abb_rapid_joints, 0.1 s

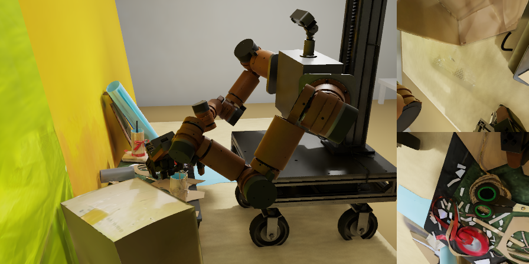R joints 136 -96 42 61 145 52 51, 535 -134 29, -9 -21 -97, -97 25 4, 60, tips -94 -71 151, -110 -133 153, -86 -152 151, -38 -90 42, -19 -109 35. L joints -116 -79 -112 97 -50 -93 -139, 447 224 184, -51 31 -80, 76 -27 -59, 151, tips -95 46 167, -181 205 114, -158 229 110, -37 91 42, -19 109 34. Camera 561 1713 911, -10 -93 -34, -99 10 0
T_ROB_R: MoveAbsJ [136.3,-95.6,42.1,60.8,144.6,52.2,51.1], vmax, fine, tool0;
T_ROB_R: g_MoveTo 59.9;
T_ROB_R: Set_thumb [-94.1,-71.3,151.2];
T_ROB_R: Set_index [-109.8,-132.5,153.3];
T_ROB_R: Set_middle [-86.0,-151.5,151.4];
T_ROB_R: Set_ring [-37.5,-90.3,41.6];
T_ROB_R: Set_little [-18.6,-108.7,35.4];
T_ROB_L: MoveAbsJ [-115.6,-79.1,-112.2,97.4,-50.4,-93.4,-139.4], vmax, fine, tool0;
T_ROB_L: g_MoveTo 150.8;
T_ROB_L: Set_thumb [-94.9,46.4,166.7];
T_ROB_L: Set_index [-181.4,205.2,114.3];
T_ROB_L: Set_middle [-157.7,228.7,109.7];
T_ROB_L: Set_ring [-37.1,90.5,42.1];
T_ROB_L: Set_little [-18.9,109.4,33.7];

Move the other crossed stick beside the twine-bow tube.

T_ROB_R: MoveAbsJ [136.2,-95.6,42.0,60.7,144.5,52.1,51.3], vmax, fine, tool0;
T_ROB_R: g_MoveTo 58.9;
T_ROB_R: Set_thumb [-94.1,-72.1,150.5];
T_ROB_R: Set_index [-110.0,-132.8,153.3];
T_ROB_R: Set_middle [-86.5,-152.2,151.4];
T_ROB_R: Set_ring [-37.3,-90.2,42.0];
T_ROB_R: Set_little [-18.8,-109.0,35.3];
T_ROB_L: g_MoveTo 150.0;
T_ROB_L: Set_thumb [-94.4,46.6,166.6];
T_ROB_L: Set_index [-181.2,205.0,114.5];
T_ROB_L: Set_middle [-157.9,228.6,108.8];
T_ROB_L: Set_ring [-37.1,90.6,42.0];
T_ROB_L: Set_little [-18.9,109.5,34.1];
